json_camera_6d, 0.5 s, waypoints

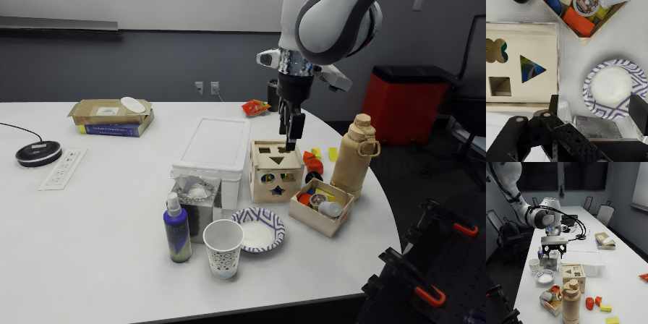R 105 -52 705, -4 83 56, 8 56 -82, 73. Camera 592, 3 -83 -56
{"arm": {"position": [0.105, -0.052, 0.705], "rotation": [0.996, -0.011, 0.086, 0.078, 0.562, -0.823], "gripper": 0.073}}

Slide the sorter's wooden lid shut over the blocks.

{"arm": {"position": [0.110, -0.050, 0.704], "rotation": [0.997, -0.007, 0.081, 0.071, 0.559, -0.826], "gripper": 0.088}}
